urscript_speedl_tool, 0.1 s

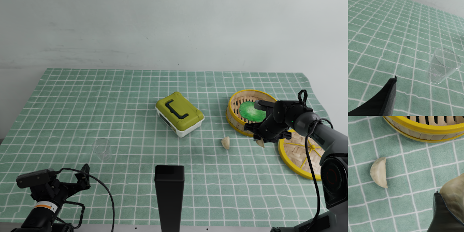R 304 640 449, 1 96 27, 97 5 -22, 23. L -306 609 304, -2 39 92, 97 -22 11, 100. Camera 739, 0 76 65, 100 -1 0

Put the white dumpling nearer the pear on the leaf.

speedl(in_tool([0.252, 0.017, 0.008, -0.02, 0.02, 0.06]), a=5) # right
rq_move(255) # right
speedl(in_tool([0.000, 0.000, 0.000, 0.00, 0.00, 0.00]), a=5) # left
rq_move(0) # left
